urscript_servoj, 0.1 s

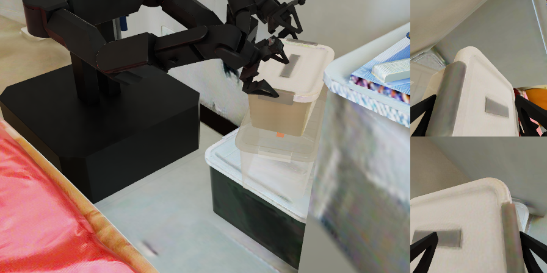R joints -84 -5 40 -37 -69 -11 63, 701 84 631, 48 63 -61, 43 -77 -47, 100. L joints 62 -20 -23 98 37 83 -68, 597 271 645, 91 4 -42, 38 -51 77, 100. Camera 1434 -793 1263, -61 53 -59, 65 76 0
servoj([-1.4729, -0.0916, 0.7009, -0.6393, -1.2126, -0.1990, 1.0969]) # right
rq_move(0) # right
servoj([1.0773, -0.3423, -0.4020, 1.7043, 0.6443, 1.4554, -1.1825]) # left
rq_move(0) # left

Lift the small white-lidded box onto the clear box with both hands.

servoj([-1.4560, -0.1375, 0.7382, -0.6484, -1.2593, -0.1646, 1.0691]) # right
rq_move(2) # right
servoj([1.0064, -0.2918, -0.3345, 1.7412, 0.5804, 1.3905, -1.2067]) # left
rq_move(3) # left
